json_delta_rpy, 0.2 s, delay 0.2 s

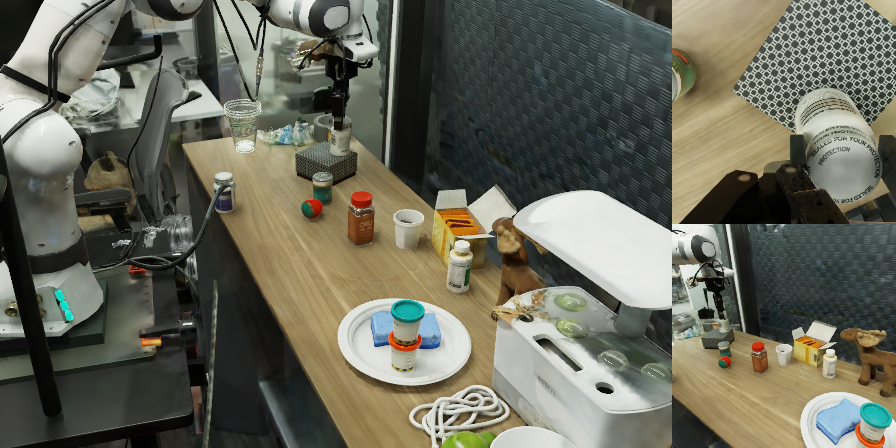R 614 385 145, -2 3 -100, 35 94 2, 40. Camera 229 -1097 745, 22 84 -50, 97 -24 1

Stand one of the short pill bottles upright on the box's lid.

{"arm": {"position": {"x": 0.4, "y": 1.3, "z": -3.3}, "rotation": {"roll": 0.1, "pitch": 0.0, "yaw": 0.0}, "grip": 0.29}}
